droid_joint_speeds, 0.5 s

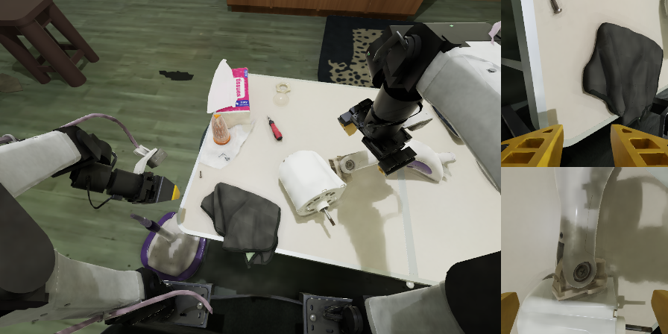R joints 4 99 91 -77 11 63, 337 -218 172, 9 -18 -98, -86 -51 1, 94. L joints 31 97 55 -69 39 42, 228 226 76, 8 -67 -74, -10 -74 66, 32. Camera 68 3 573, 45 6 -89, 9 -100 -2

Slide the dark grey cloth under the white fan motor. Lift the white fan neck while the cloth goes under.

[0.01, 0.08, 0.03, 0.00, 0.00, 0.14, 0.00, -0.05, 0.03, -0.10, 0.16, 0.04, -0.05, 0.66]
